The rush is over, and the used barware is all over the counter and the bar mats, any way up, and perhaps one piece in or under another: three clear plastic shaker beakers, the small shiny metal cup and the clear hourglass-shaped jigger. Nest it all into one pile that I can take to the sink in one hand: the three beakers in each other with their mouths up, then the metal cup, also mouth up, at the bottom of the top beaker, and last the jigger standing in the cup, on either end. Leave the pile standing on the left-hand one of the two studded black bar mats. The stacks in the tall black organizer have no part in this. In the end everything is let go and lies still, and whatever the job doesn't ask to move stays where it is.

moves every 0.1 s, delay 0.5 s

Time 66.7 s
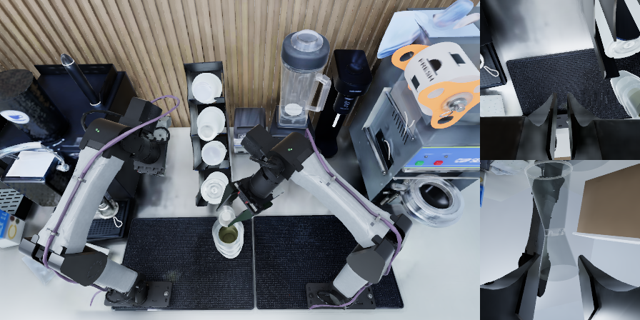C557 R486652308441575469561515422042 L438658344505591541599500488011

R493493496493499505490
R494493497494499505490
R494493497494499505490
R494494497494499505490
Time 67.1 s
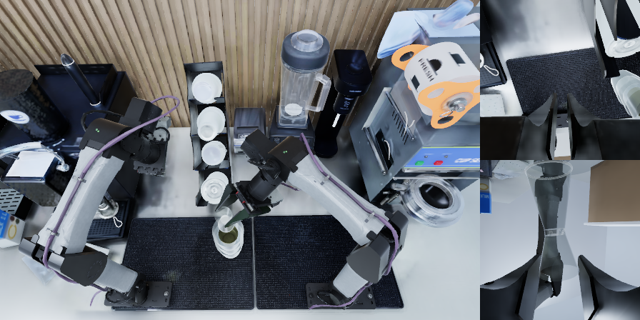C557 R484656308439570463554502416042 L438658344505591541599500488011

R495496498495500503490
R497499499497500502490
R498501500
R499502500
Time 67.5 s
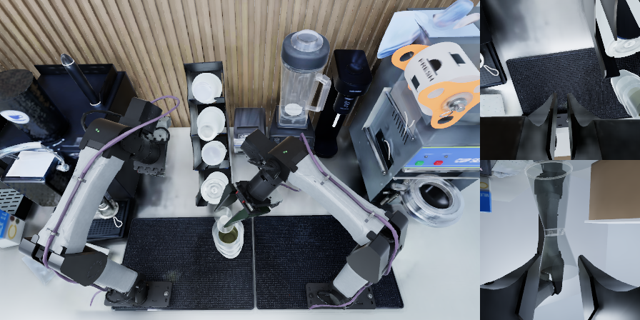C557 R484655308438569462553501415042 L438658344505591541599500488011

R500502500
R500503500
R501502500
hold
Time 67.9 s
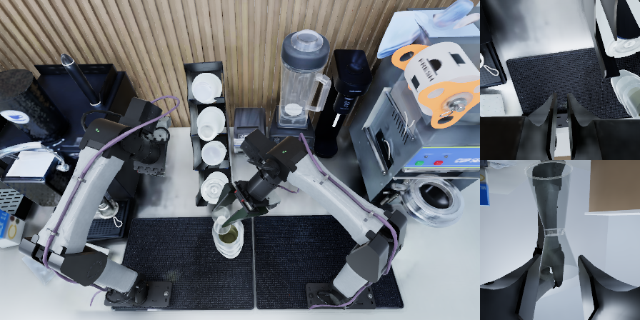C557 R483653307436565459554500416042 L438658344505591541599500488011

hold
hold
R504505500498499497490
R507509499495499494490
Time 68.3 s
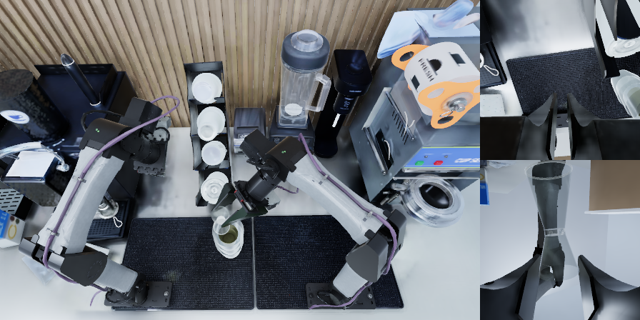C557 R483653307436565459554499416042 L438658344505591541599500488011

R506516503495499494490
R506519503497499495490
R505519501
R503519500501499499490
R502515500
R502511501503499501490
R502505500503499501490
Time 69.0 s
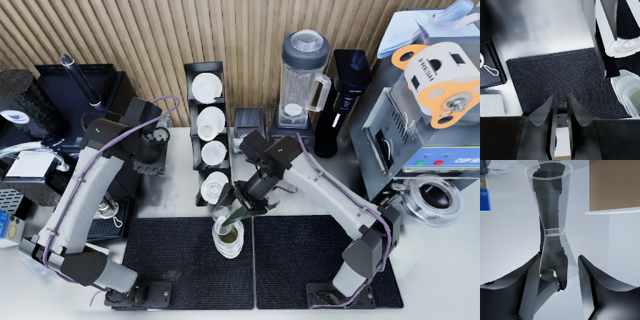C557 R483657309438565457553494415042 L438658344505591541599500488011

R502502500503499501490
R502501499503499501490
R503501499503499501490
R503501499503499501490
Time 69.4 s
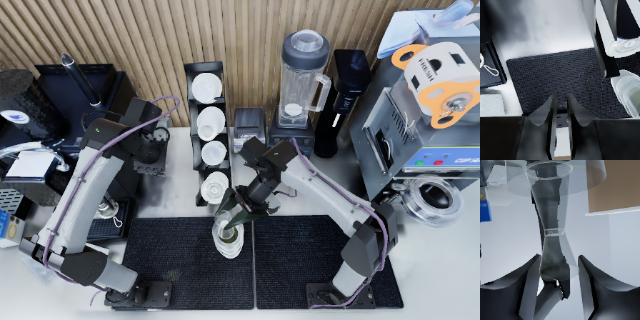C557 R484664309440566454553489416042 L438658344505591541599500488011

R503501499503499501490
R502501499504499502490
R503502499504499501490
R504503499504499500490
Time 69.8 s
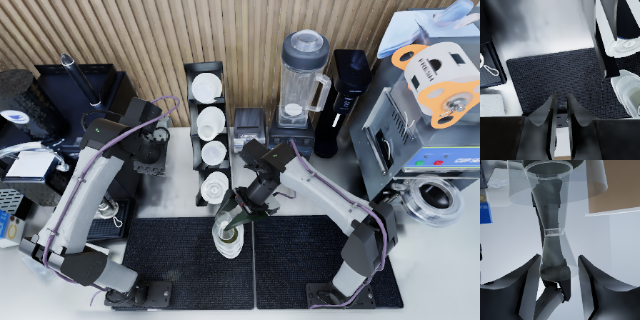C557 R483666309440566454552489416042 L438658344505591541599500488011

R505504498504499499490
R505507498504499499490
R506509498504500498490
R506511499504500498490
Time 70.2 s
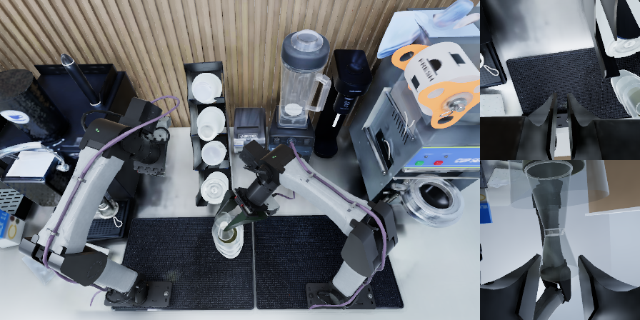C557 R483667309439565454553490416042 L438658344505591541599500488011

R506513499503500496490
R507516499503500495490
R508518498502500494490
R509517497502500493490
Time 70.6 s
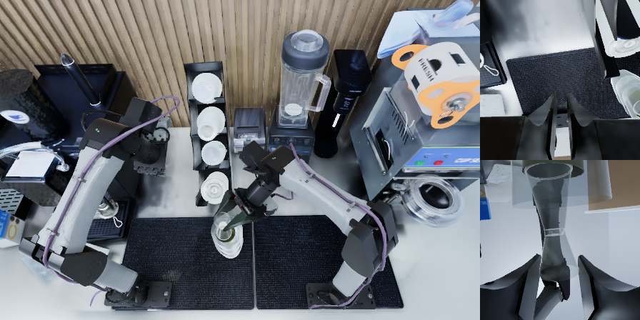C557 R482668309438563454553492416042 L438658344505591541599500488011

R510515498502500492490
R507506499503500495490
R505503499502500496490
R505502499502500496521
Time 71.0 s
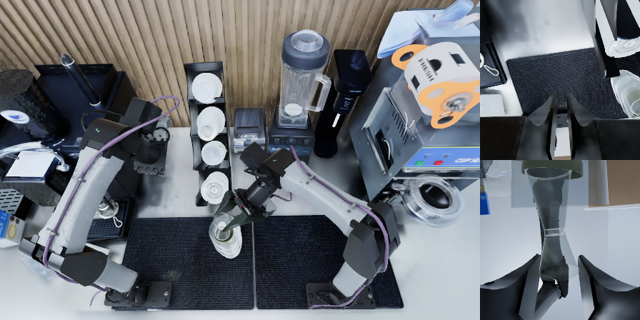C557 R482668309435561454554494416042 L438658344505591541599500488011

R505502498502500496521
R505501498501500497517
R504500497
R503498497
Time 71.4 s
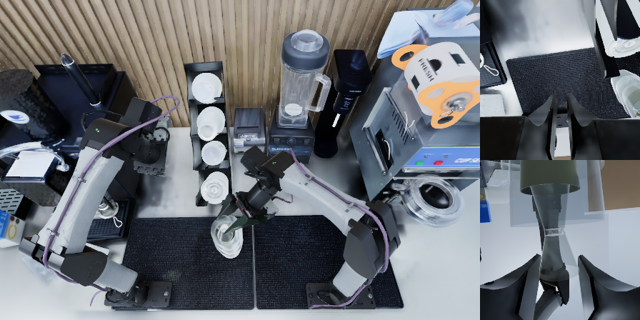C557 R483672309438564454553492416042 L438658344505591541599500488011

R502498498
R508489496498499499500
R514481493496498497500
R517467498497498498500
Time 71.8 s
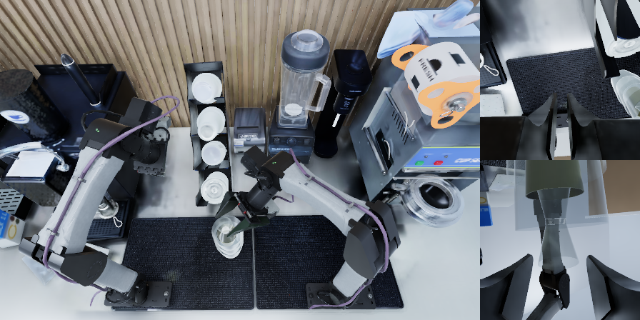C557 R484673309439566455553492416062 L438658344505591541599500488011

R517458502
R524467517506500502500
R530481529512502502500
R533495535514503501500
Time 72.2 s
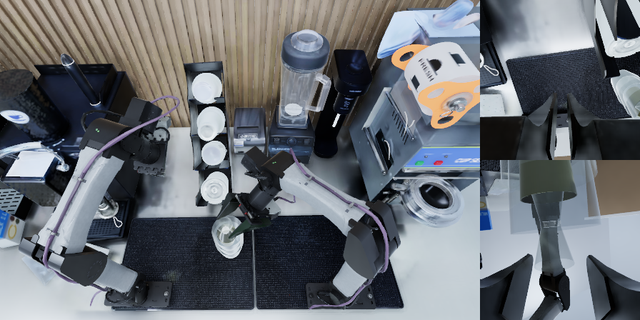C557 R485674308441567454553489416062 L438658344505591541599500488011

R530497535516502501500
R522495529513501501500
R515493525511502502500
R508496516507501502500
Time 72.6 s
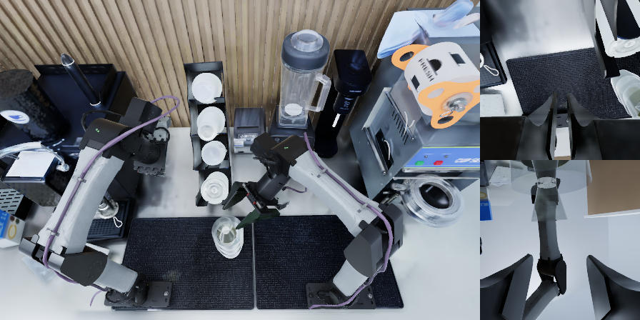C557 R491661312440567457552493415062 L438658344505591541599500488011

R502499509503500501500
R499500505
R498499504
R498499504
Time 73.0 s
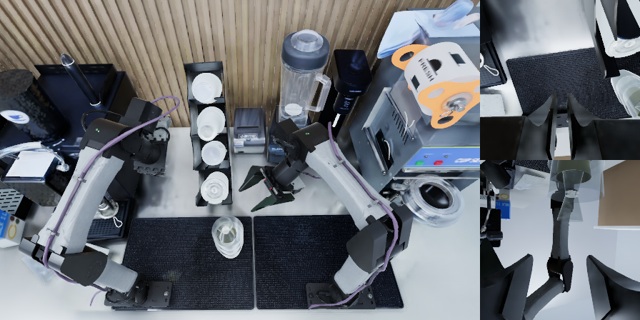C557 R500660323437572470547505412062 L438658344505591541599500488011

R498499504
R498500504
R498501503
R499502503
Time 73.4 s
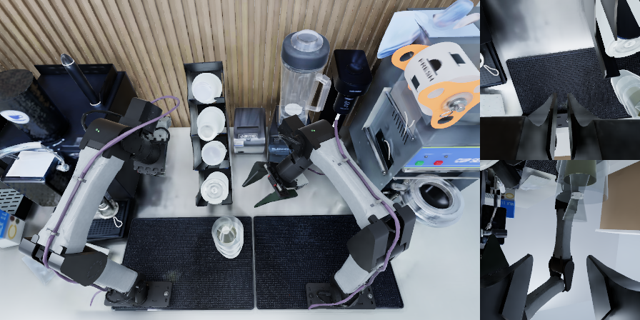C557 R502659326436572473546508412062 L438658344505591541599500488011

R499502502
hold
hold
hold
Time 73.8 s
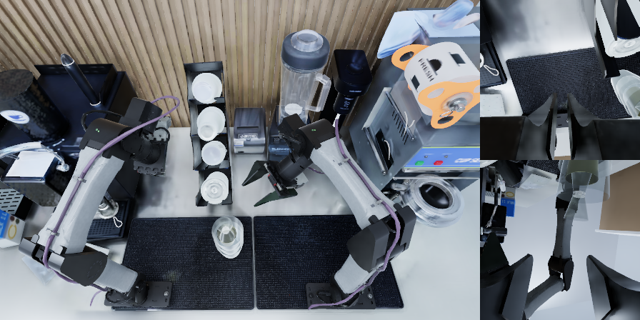C557 R502659326436572474546509412062 L438658344505591541599500488011

hold
hold
hold
hold
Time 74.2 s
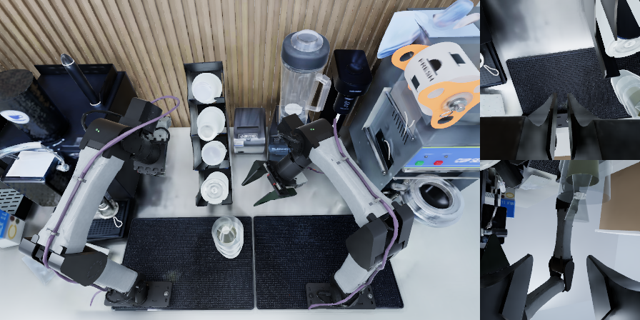C557 R502659326436572473547509412062 L438658344505591541599500488011

hold
hold
hold
hold
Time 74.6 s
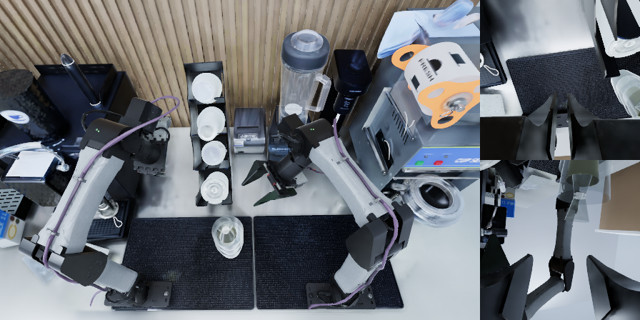C557 R502659326436572473547509412062 L438658344505591541599500488011

hold
hold
hold
